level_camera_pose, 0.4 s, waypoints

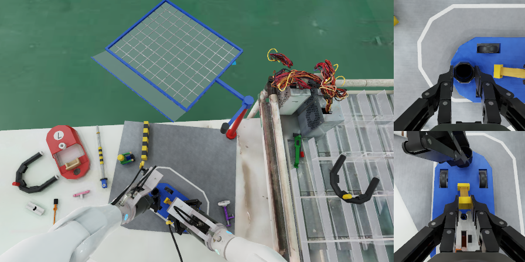R -46 857 40, -52 78 36, 57 -1 82, 16. L -118 873 87, 20 94 28, 82 0 -57, 29. Camera 918, 4 94 34, 100 -4 0
R488714260448578536557499582016 L471718272520594528582500443029

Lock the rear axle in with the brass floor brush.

R487716261448578536558500582000 L471718272520594528582500443000
